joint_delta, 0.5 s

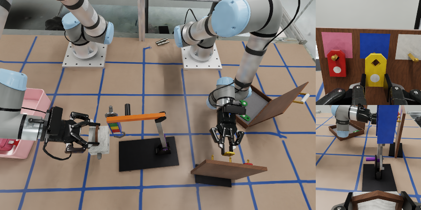R joints 76 -64 87 -85 -35 -124, 634 -163 224, -8 86 -50, 100 9 0, 71. L joints -73 -134 -121 66 65 3, 695 326 178, 98 -15 -14, -15 -99 0, 29. Camera 866 12 838, -50 7 -86, 3 100 6

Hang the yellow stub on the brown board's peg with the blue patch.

R505519479493506508460 L501500499500499500471
